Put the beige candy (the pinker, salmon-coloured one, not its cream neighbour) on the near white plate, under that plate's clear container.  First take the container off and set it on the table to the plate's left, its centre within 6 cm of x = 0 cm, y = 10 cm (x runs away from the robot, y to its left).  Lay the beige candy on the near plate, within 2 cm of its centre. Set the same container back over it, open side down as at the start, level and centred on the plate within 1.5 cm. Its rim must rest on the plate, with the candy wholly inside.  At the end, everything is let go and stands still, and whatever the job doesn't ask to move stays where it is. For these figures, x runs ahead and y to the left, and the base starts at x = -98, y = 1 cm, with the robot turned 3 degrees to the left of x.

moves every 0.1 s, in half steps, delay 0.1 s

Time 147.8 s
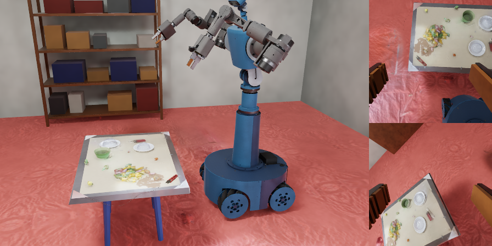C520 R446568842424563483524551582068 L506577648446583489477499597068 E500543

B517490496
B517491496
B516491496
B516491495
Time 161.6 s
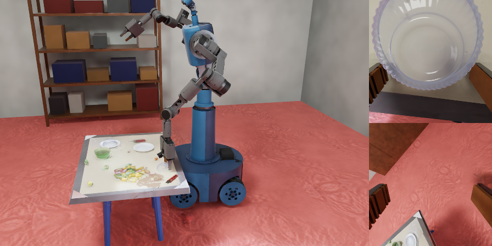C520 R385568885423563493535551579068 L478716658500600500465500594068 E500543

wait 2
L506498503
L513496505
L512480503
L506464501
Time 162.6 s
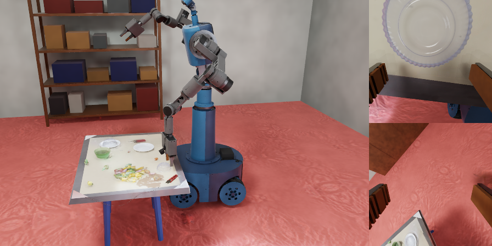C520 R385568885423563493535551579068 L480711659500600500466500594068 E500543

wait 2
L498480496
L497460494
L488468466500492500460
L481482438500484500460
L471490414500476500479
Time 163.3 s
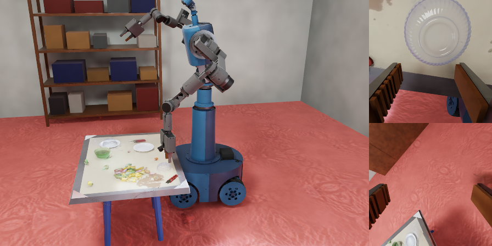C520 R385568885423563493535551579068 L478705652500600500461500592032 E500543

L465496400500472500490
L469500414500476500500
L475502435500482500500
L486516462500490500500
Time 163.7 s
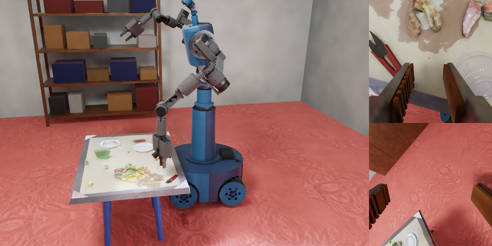C520 R385568885423563493535551579068 L471705633501600500445501584023 E500543

L495528487
L498518498
L500504502
hold
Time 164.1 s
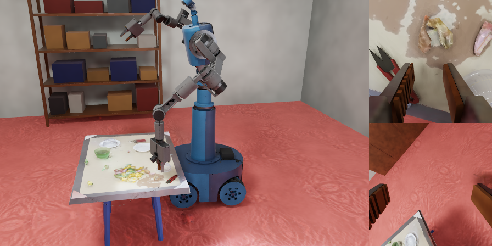C520 R385568885423563493535551579068 L470708631501600500444500583023 E500543

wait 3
L503524492500516500500
L506548485500532500500
L503544490500518500500
L500536500
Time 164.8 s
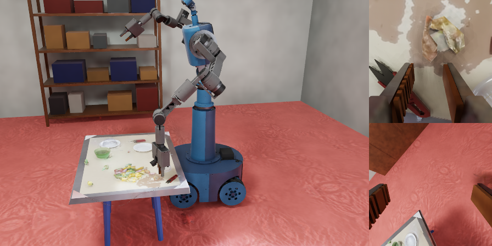C520 R385568885423563493535551579068 L471715629501600500456500590023 E500543

L494522499
L487510495
L490502497
hold
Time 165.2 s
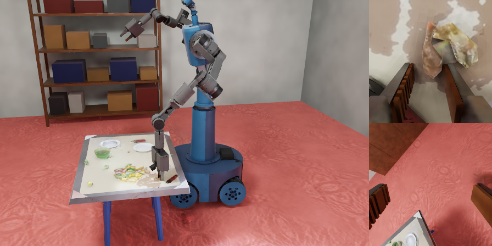C520 R385568885423563493535551579068 L470718628501600500456500590023 E500543

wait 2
L500502500
L500504500
L500502500500500500495
L500500500500500500495
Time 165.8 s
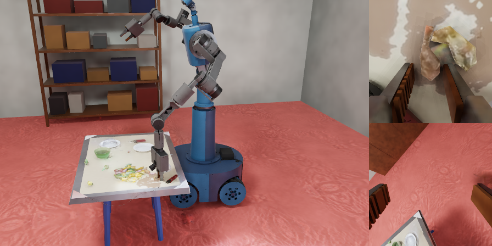C520 R385568885423563493535551579068 L470719628501600500456500590020 E500543

L500500500500500500491
L500500500500500500495
L500500500500500500493
L500500500500500500495
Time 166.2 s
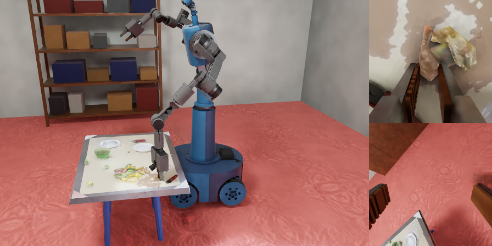C520 R385568885423563493535551579068 L470719628501600500456500590011 E500543

hold
hold
hold
L500478500
L500456500
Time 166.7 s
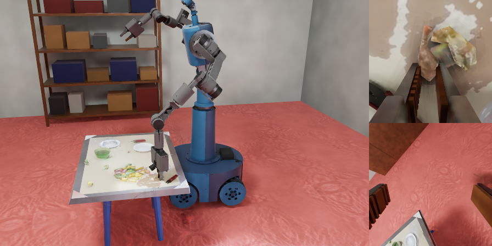C520 R385568885423563493535551579068 L470717629501600501456500590011 E500543

L500458498
L500466498
L500482498
L500496498
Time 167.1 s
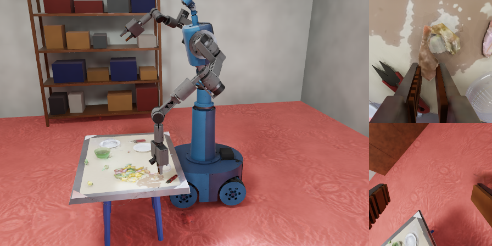C520 R385568885423563493535551579068 L470710629501600501456500590011 E500543

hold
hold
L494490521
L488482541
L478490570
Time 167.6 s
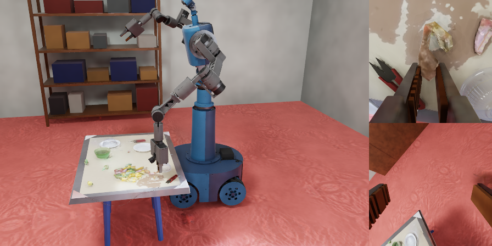C520 R385568885423563493535551579068 L468708633501600501456500590011 E500543

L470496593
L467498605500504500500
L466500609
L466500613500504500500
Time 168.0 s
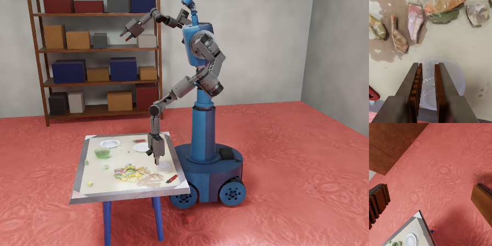C520 R385568885423563493535551579068 L462708655501600500456500590010 E500543

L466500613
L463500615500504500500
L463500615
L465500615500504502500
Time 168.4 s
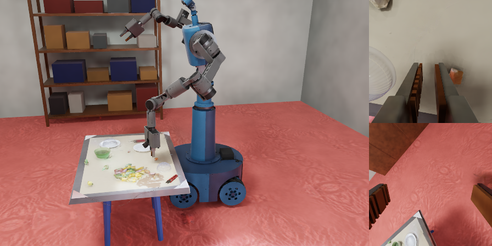C520 R385568885423563493535551579068 L454708680501600500457500590010 E500543

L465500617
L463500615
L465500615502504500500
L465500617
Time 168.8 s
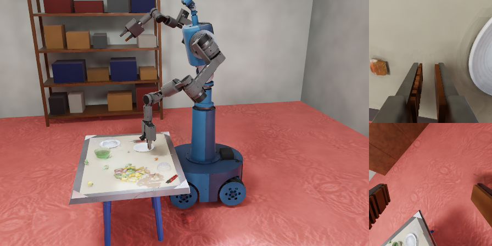C520 R385568885423563493535551579068 L447708704500600500459500591010 E500543

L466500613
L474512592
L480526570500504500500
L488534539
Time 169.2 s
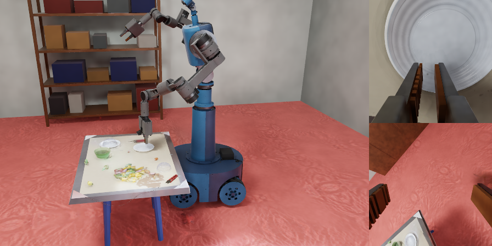C520 R385568885422563493535551579068 L440710723500600500460500592010 E500543

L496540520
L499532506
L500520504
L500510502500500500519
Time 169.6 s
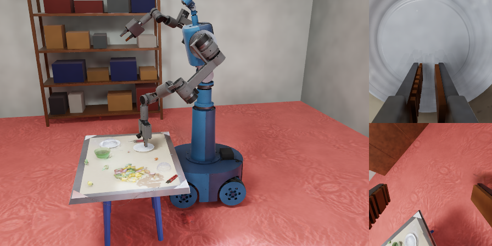C520 R385568885422563493535551579068 L440717725500600500460500592009 E500543

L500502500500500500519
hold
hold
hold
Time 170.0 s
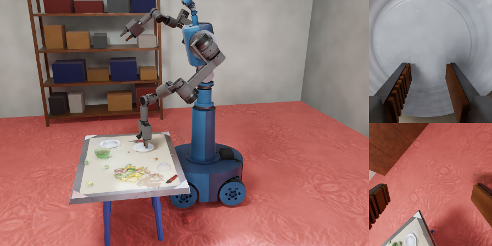C520 R385568885422563493535551579068 L440717726500600500461500592028 E500543

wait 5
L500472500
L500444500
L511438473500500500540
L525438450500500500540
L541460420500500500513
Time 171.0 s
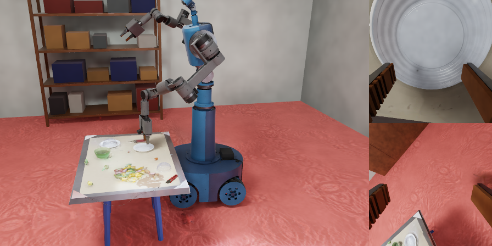C520 R386568886422563494535551578068 L443705721500600500462500592068 E500543

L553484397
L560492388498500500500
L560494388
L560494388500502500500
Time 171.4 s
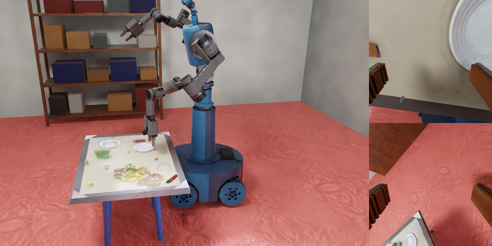C520 R386568886422563494535551578068 L455702699500600500462500593068 E500543

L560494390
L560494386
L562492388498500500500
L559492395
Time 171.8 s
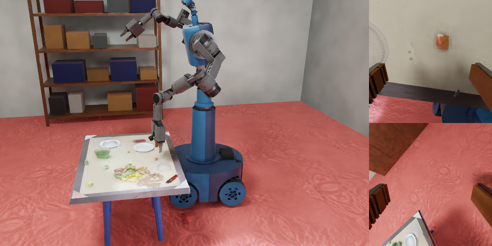C520 R386568886422563494535551578068 L467700675500600500465500594068 E500543

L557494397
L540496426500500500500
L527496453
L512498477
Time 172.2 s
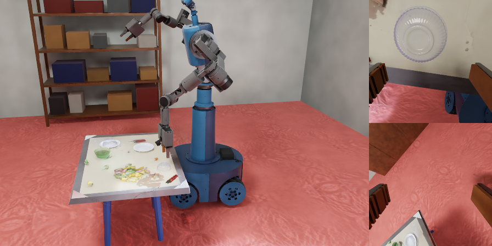C520 R385568885422563493535551579068 L477699659500600500465500594068 E500543

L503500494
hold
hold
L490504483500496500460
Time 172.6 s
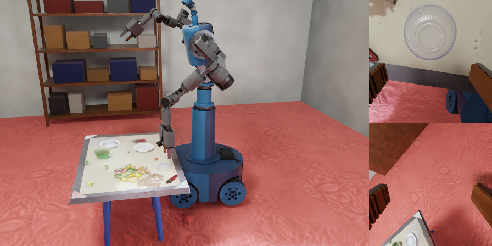C520 R385568885423563493535551579068 L477699658500600500465500594068 E500543

L480508464500492500460
L468514446500486500480
L457518431500480500490
L462520440500482500500
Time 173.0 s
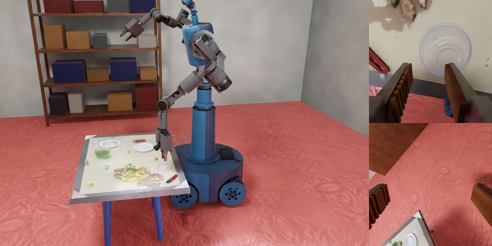C520 R385568885423563493535551579068 L471702646500600500455500590024 E500543

L469520448500486500500
L482524476500494500500
L494528495
L498518500
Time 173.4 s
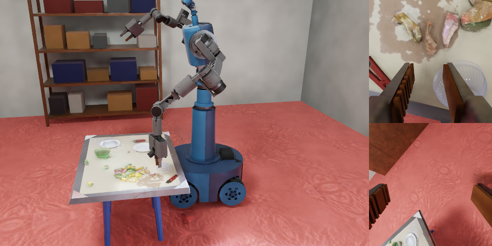C520 R385568885423563493535551579068 L467707640500600500450501587023 E500543

L498504500
hold
hold
L502524500500504500500
L506546501500510500500
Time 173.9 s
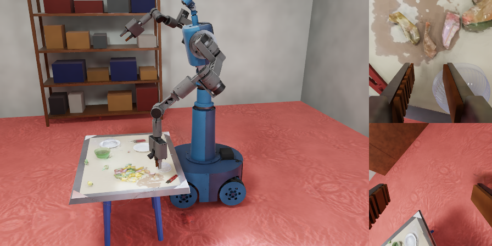C520 R385568885422563493535551579068 L467710640500600500452501588023 E500543

L504544504500508500500
L502536504
L494522499
L487510495
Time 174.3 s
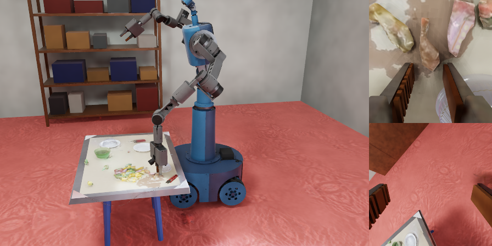C520 R385568885422563493535551579068 L467718640501600500455501589023 E500543

L490502497
hold
hold
hold
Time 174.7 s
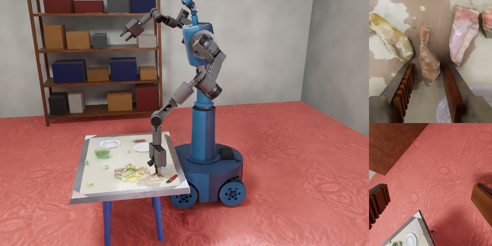C520 R385568885422563493535551579068 L466719640500600500455500589023 E500543

L500502500
L498504500
L498502500500500500495
L500500500500500500495
L500500500500500500491
L500500500500500500495
